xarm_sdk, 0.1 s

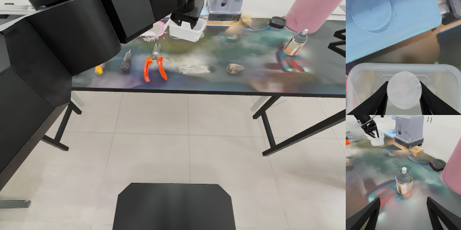R 637 -455 86, 59 73 -34, 78 -62 0, 69. L 782 -25 31, 35 -13 -93, -36 -93 0, 44. Base. Camera 219 24 363, 49 -1 -87, 1 -100 2
right.set_servo_cartesian([636.9, -454.8, 85.6, -179.6, -69.9, 51.0])
right.set_gripper_position(590)
left.set_servo_cartesian([782.4, -25.0, 30.6, -179.7, -22.1, -21.5])
left.set_gripper_position(372)
base.move(0.0, 0.0, 0.0)

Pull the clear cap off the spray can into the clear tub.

right.set_servo_cartesian([637.0, -454.3, 87.2, -179.6, -69.9, 51.0])
right.set_gripper_position(597)
left.set_servo_cartesian([782.4, -25.0, 30.6, -179.8, -22.1, -21.4])
left.set_gripper_position(0)
